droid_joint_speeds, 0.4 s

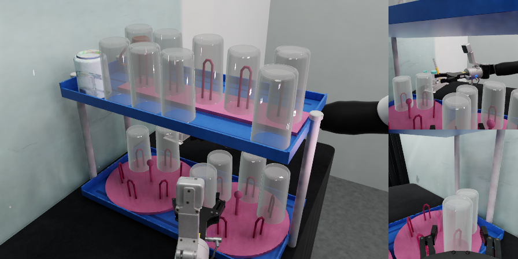R joints 34 26 -28 -48 38 -14 50, 621 -157 138, 65 76 1, 76 -65 0, 71. L joints -2 39 18 -90 -39 -7 -48, 448 83 141, 42 -91 -1, -91 -42 0, 71. Camera 165 589 631, 44 -75 -49, -86 -50 0

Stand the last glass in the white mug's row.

[0.00, 0.00, 0.00, 0.00, 0.00, 0.00, 0.00, 0.00, 0.00, -0.02, 0.02, 0.02, 0.02, -0.01, 0.01, 0.00]
